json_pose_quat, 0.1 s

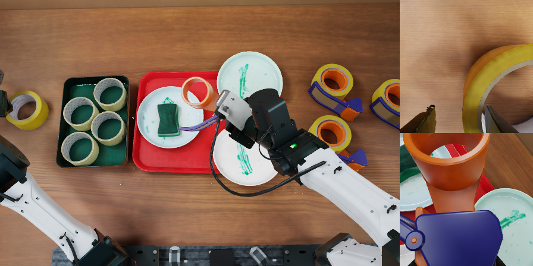R 336 -33 149, 62 42 -67, 75 -56 34, 39. L 395 590 51, 26 1 -97, 2 -100 0, 39. Camera 27 36 890, 33 1 -94, 0 -100 -2
{"right": {"position": [0.336, -0.033, 0.149], "rotation": [0.023, -0.784, -0.468, -0.406], "gripper": 0.039}, "left": {"position": [0.395, 0.590, 0.051], "rotation": [0.003, -0.991, -0.010, -0.132], "gripper": 0.039}}

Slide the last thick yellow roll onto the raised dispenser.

{"right": {"rotation": [0.023, -0.784, -0.469, -0.406], "gripper": 0.000}, "left": {"position": [0.394, 0.584, 0.043], "rotation": [-0.002, -0.992, -0.011, -0.127], "gripper": 0.040}}
